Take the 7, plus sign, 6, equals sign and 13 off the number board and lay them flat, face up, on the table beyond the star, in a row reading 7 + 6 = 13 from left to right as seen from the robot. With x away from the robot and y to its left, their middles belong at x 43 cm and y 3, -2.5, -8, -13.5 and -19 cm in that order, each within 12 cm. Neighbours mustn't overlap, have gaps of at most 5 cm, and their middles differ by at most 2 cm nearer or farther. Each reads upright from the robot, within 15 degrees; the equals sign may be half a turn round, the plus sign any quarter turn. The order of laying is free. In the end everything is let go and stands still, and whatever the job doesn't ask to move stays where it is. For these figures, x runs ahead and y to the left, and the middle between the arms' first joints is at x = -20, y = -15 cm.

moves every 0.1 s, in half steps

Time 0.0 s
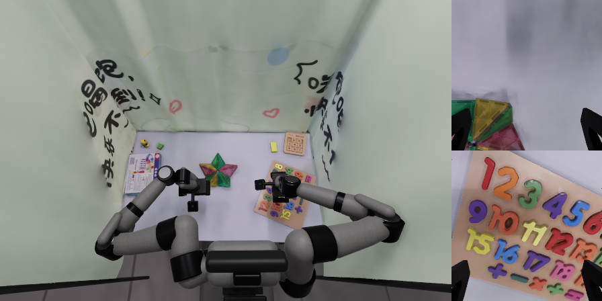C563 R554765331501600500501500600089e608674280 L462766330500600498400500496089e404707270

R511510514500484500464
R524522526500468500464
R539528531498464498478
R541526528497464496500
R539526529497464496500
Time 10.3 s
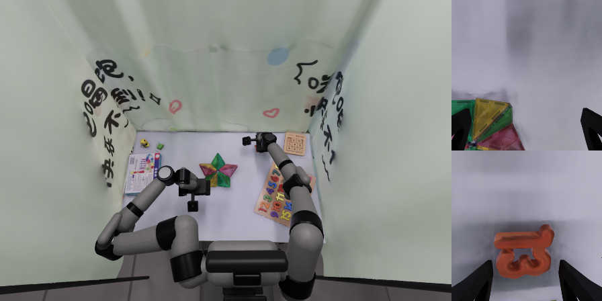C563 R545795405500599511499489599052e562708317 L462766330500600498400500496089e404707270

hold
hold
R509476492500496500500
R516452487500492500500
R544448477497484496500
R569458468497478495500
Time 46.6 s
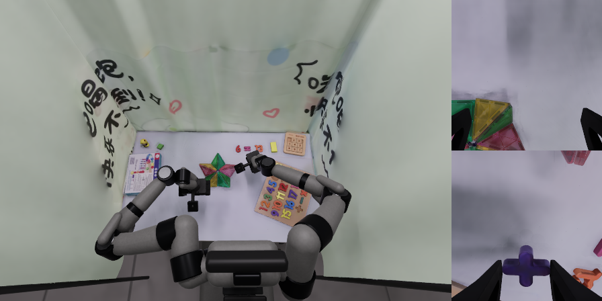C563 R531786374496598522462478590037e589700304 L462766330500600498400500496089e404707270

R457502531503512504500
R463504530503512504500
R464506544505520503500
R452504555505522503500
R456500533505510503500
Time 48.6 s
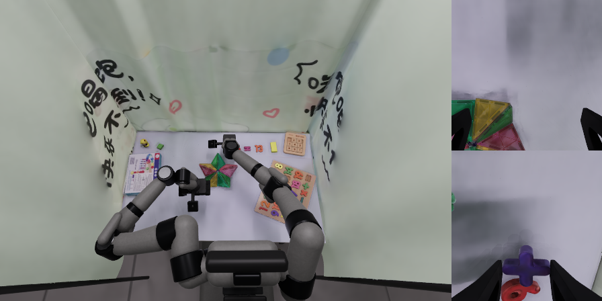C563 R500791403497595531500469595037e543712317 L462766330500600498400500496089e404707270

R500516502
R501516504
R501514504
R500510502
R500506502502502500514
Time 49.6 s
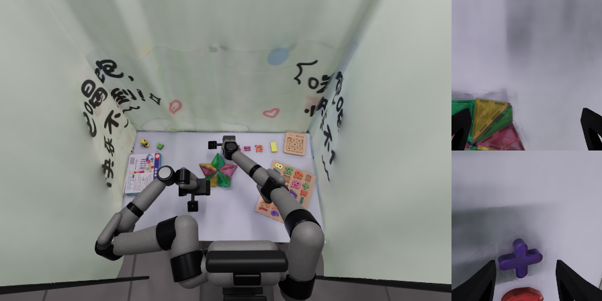C563 R500793404497595533500467595047e542712317 L462766330500600498400500496089e404707270

hold
hold
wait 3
R509480494500496500500
R516458489498494498500
R543458479493482495500
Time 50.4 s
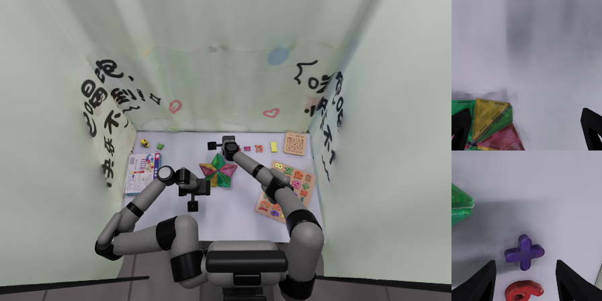C563 R500789402495595532495468594047e548712317 L462766330500600498400500496089e404707270

R566466474493472493500
R557488478493482493500
R558496474493482493500
R551496461491470494500
R539492472493478495500
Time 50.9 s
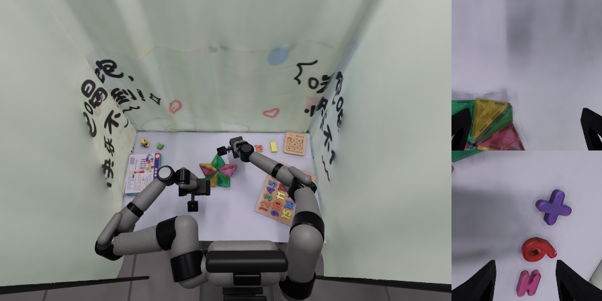C563 R512786396494596527473472592047e566707315 L462766330500600498400500496089e404707270

R556496476493482493472
R556496462489470494472
R537496470491478496485
R552496475493482493500
R553496461491470494500
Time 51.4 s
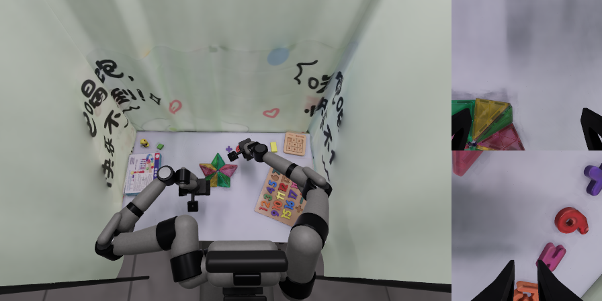C563 R523785389493598521453478586018e577702312 L462766330500600498400500496089e404707270

R538496468493478495500
R554496473493482493500
R553496461490470492500
R537496470493478493500
R550496474493482493500
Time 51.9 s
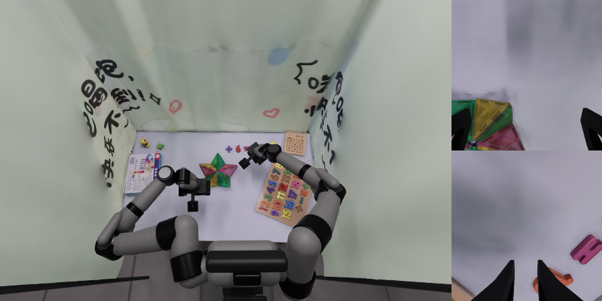C563 R534785383493599514437484576018e585697308 L462766330500600498400500496089e404707270

R556494462490470492500
R545496472494478491500
R554496475494480491500
R554496463492470491500
R543496473494480493500
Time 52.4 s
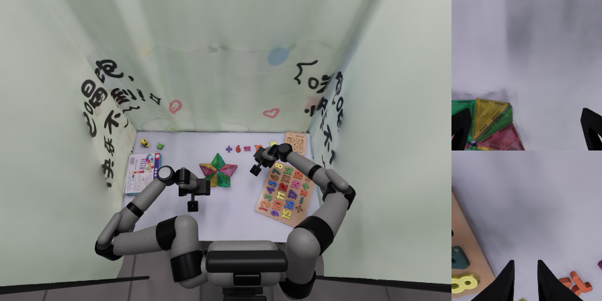C563 R545785375496600507420492560018e590692305 L462766330500600498400500496089e404707270

R551500477494482493500
R547500472493474495500
R540500478495480495500
R543506483497486495500
R531508483497486496500
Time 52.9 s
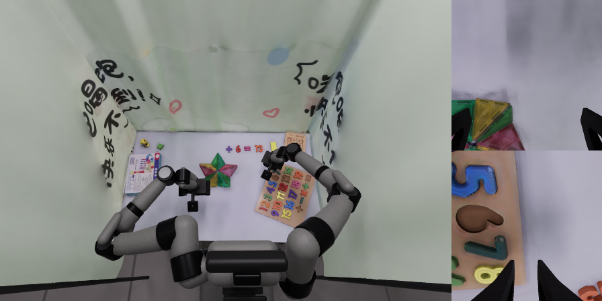C563 R553786370498600503411497545018e592690303 L462766330500600498400500496089e404707270

R527510482497488496500
R525510485497490496500
R518508488497494496500
R511510494
R507512493
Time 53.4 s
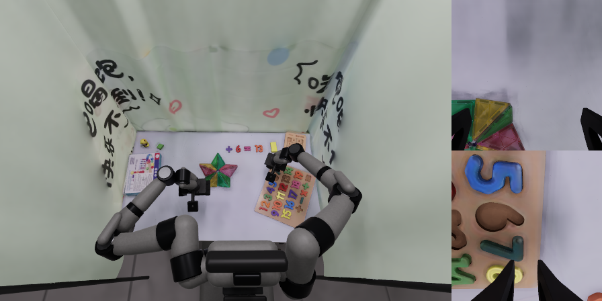C563 R557787369500600502409499541018e593690303 L462766330500600498400500496089e404707270

R507514493
R505514493498498500500
R505514495
R501514494
R499508496
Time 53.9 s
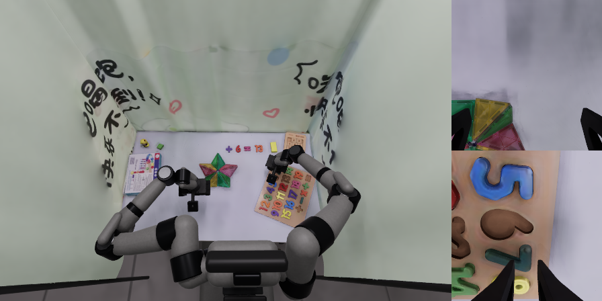C563 R559790368500600502408500540018e592692303 L462766330500600498400500496089e404707270

R499504496
hold
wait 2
R500508498
R500516498
R500518498
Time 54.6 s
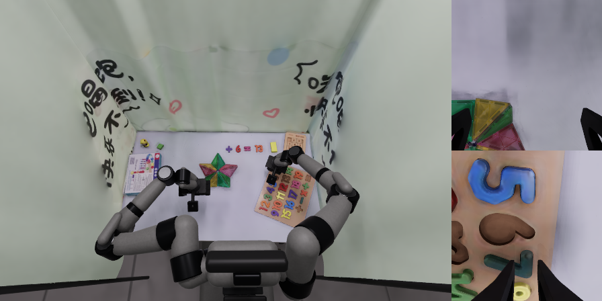C563 R559793367501600501408500540018e592693303 L462766330500600498400500496089e404707270

R498518500
R498512502
R498510500
R498506498
hold
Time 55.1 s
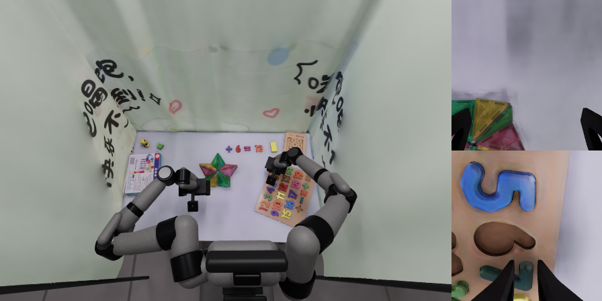C563 R559795367500600501408500540018e591695304 L462766330500600498400500496089e404707270

R500500500500498500488
R500500502500498500488
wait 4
R500498498
R501496496
R501494496
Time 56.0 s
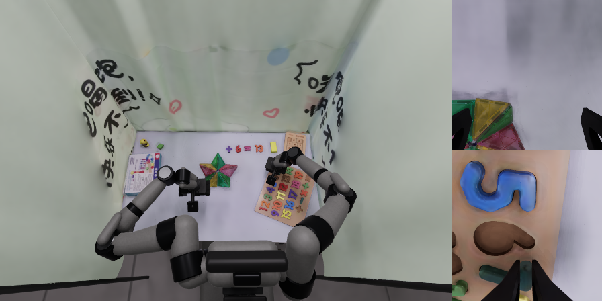C563 R559795367500600501408500539009e591695304 L462766330500600498400500496089e404707270

R497492496
R499488496
R499484496
R500474498
R500466498
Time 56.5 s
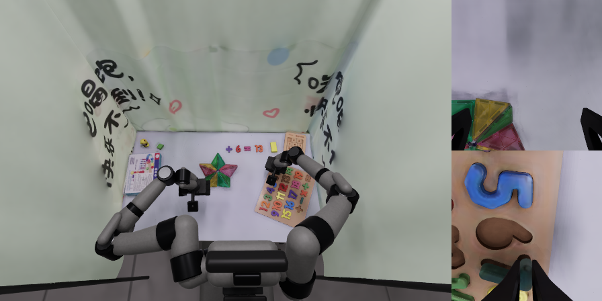C563 R558793367499600501408499539009e592693303 L462766330500600498400500496089e404707270

R502474500
R504488499
R503498495
R501500494
hold
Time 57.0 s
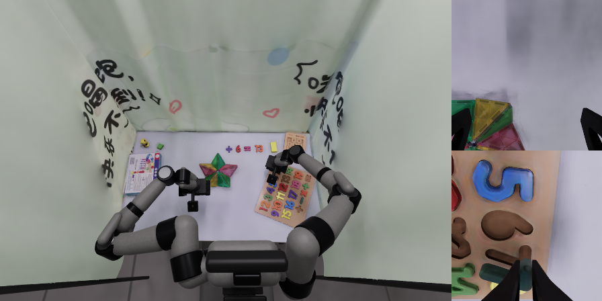C563 R558790367500600501408499539009e593691303 L462766330500600498400500496089e404707270

hold
hold
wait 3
R482488510503510504500
R462478522504520507500
R444480534504524511500
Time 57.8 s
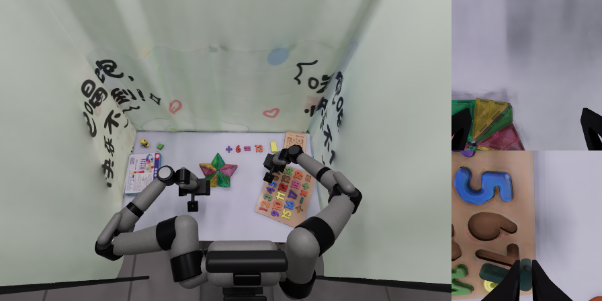C563 R554787369497600502412496547009e593691303 L462766330500600498400500496089e404707270

R437488539507528513500
R441494530506522511500
R439502523502520512500
R439504529503526514500
R442502528504522511500
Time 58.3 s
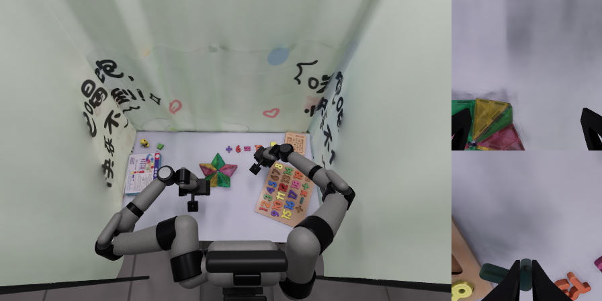C563 R540785377489599509425486565009e589694306 L462766330500600498400500496089e404707270

R440502528504520511500
R433500534505526515500
R439500529505522513500
R439500529505522513500
R436502536507526515500
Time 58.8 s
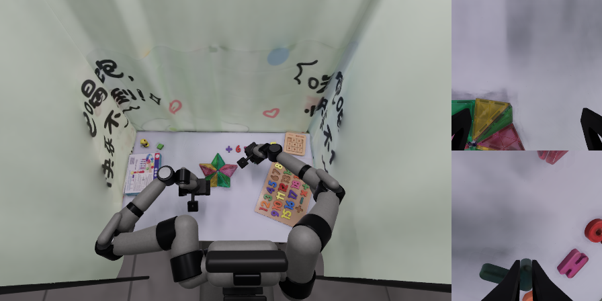C563 R527785384482597515441477578009e584700309 L462766330500600498400500496089e404707270

R441500532507522513500
R441502530505524513500
R438502537505528513500
R445502532505524513500
R439500529507522513500
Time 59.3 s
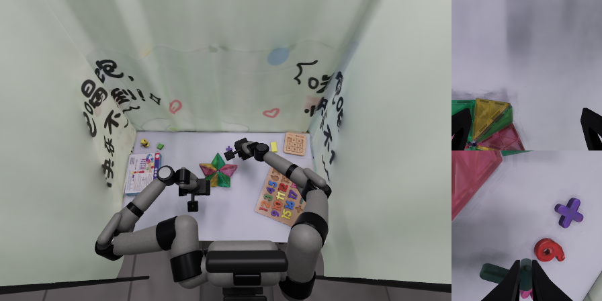C563 R512784392476594523461469587009e575706312 L462766330500600498400500496089e404707270

R438502535507528513500
R445502530504524511500
R439500529505522513500
R438502537507528515500
R445502530506524511500
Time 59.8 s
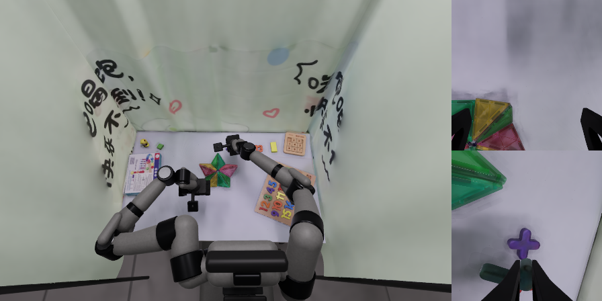C563 R499784399472591532485463592009e563711315 L462766330500600498400500496089e404707270

R442506524504520511500
R447506531506522511500
R455510530506522509500
R466508513503512505500
R476512511503508504500
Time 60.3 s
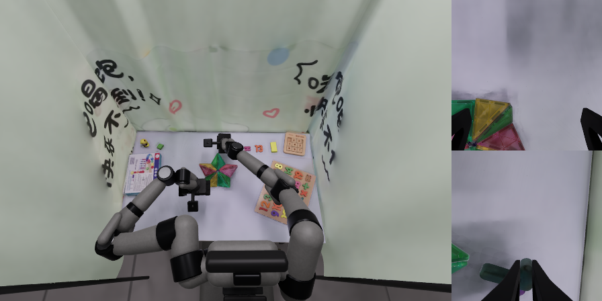C563 R487785404470587538501460592009e550715316 L462766330500600498400500496089e404707270

R485516517504508501500
R488520513502506500500
R481514506502504502500
R481506508
R491510506
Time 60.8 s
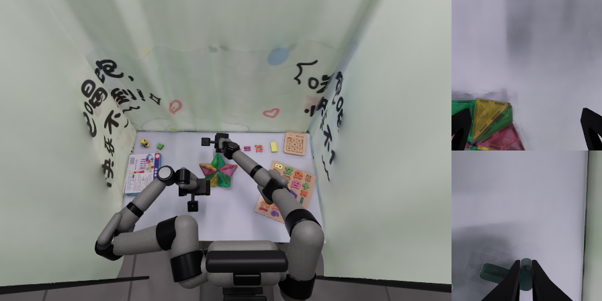C563 R484788407471587540505460591009e543715316 L462766330500600498400500496089e404707270

R499514504
R500516502
R498514502
R498514502
R498512502
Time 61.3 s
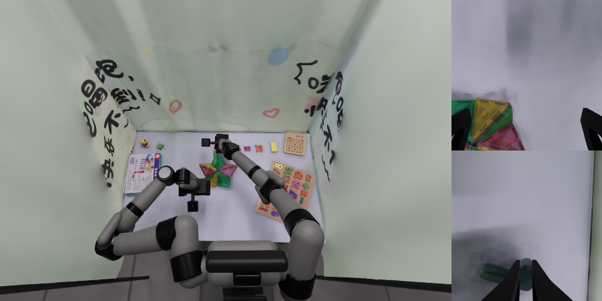C563 R484790407472587540505460591009e540715316 L462766330500600498400500496089e404707270

R498508500502500500509
R500504502502500500509
R500502502502500500507
R502504502
R502504502
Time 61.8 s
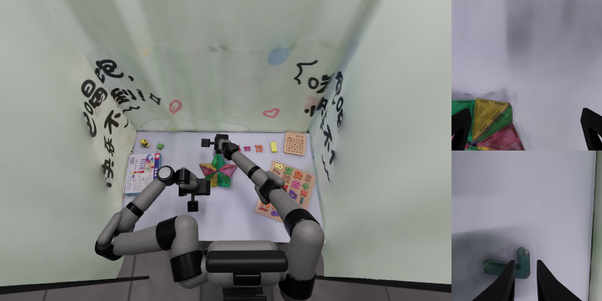C563 R484791407472587540505459591017e540715316 L462766330500600498400500496089e404707270

hold
hold
hold
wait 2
R504474497
R505448495
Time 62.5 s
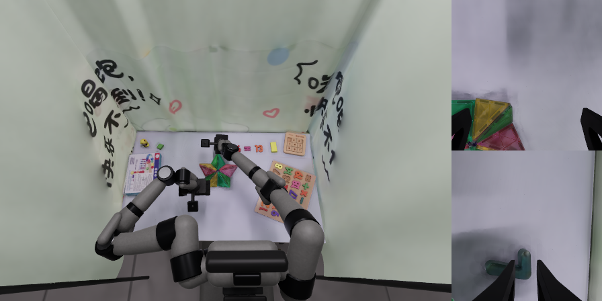C563 R483789406471587541505459591017e543715316 L462766330500600498400500496089e404707270

R532436475493502495500
R563440457488502490500
R577468448485500489500
R578490451485502489500
R569500449486502491500
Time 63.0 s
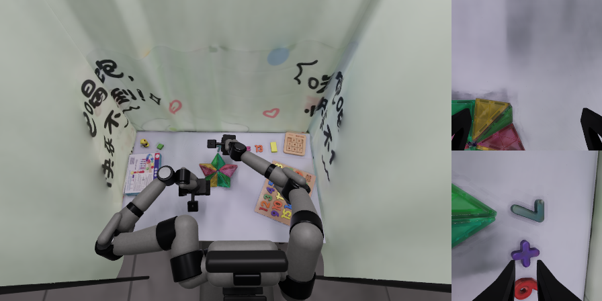C563 R496779396477591534503466594017e562711315 L462766330500600498400500496089e404707270

R560498445486500493500
R560496445488500492500
R563498446488502490500
R562498444486502491540
R558496445486500491540
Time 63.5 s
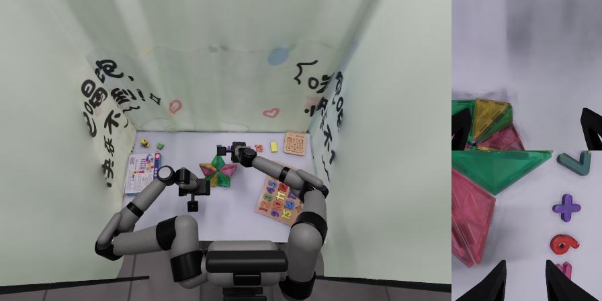C563 R509778383483595525500474597041e576707312 L462766330500600498400500496089e404707270

R560496445486500491540
R560498445486502491540
R560498443486502493528
R560498443486502493512
R562496443486502491500
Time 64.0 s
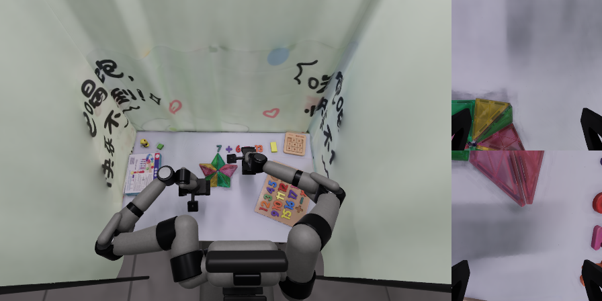C563 R523778371489598517499483599089e586700307 L462766330500600498400500496089e404707270

R560492443486502491500
R558490443486500493500
R561466441484500491500
R564444436481502488500
R543424461485502489500
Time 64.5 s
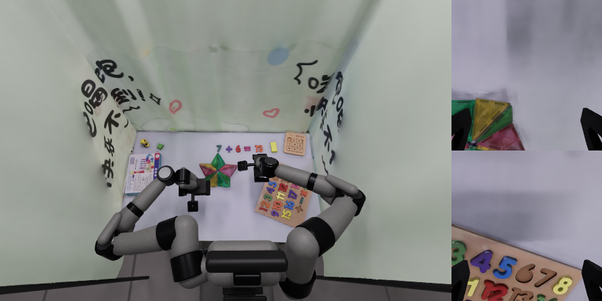C563 R537770358498600505498495600089e595689301 L462766330500600498400500496089e404707270

R521418483488502492500
R506450491491502496500
R500482490
R502502487
R501504485
R501504485
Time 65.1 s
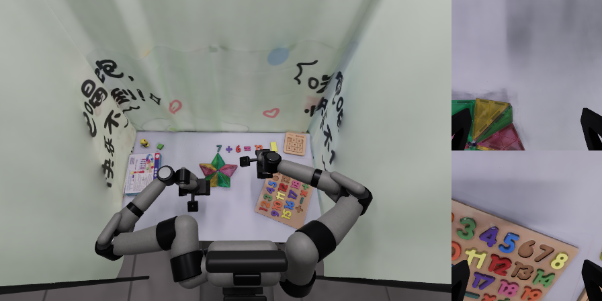C563 R539761358500600503499497600089e595682300 L462766330500600498400500496089e404707270

R501504485
R500502490
R499500494
R499500496
hold
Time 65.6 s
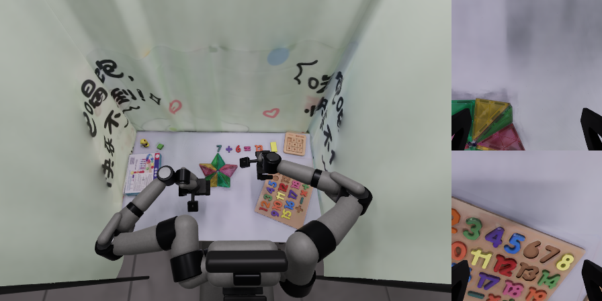C563 R539762356500600501499499600089e595682300 L462766330500600498400500496089e404707270

hold
hold
hold
hold
hold
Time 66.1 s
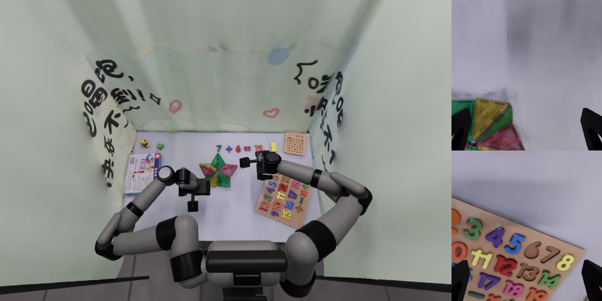C563 R539762356500600500499500600089e595682300 L462766330500600498400500496089e404707270

hold
hold
hold
hold
hold
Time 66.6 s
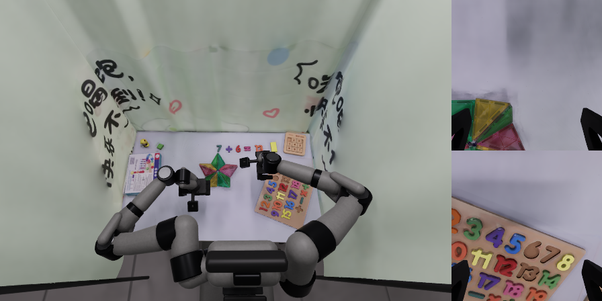C563 R539762356500600500499500600089e595682300 L462766330500600498400500496089e404707270

done
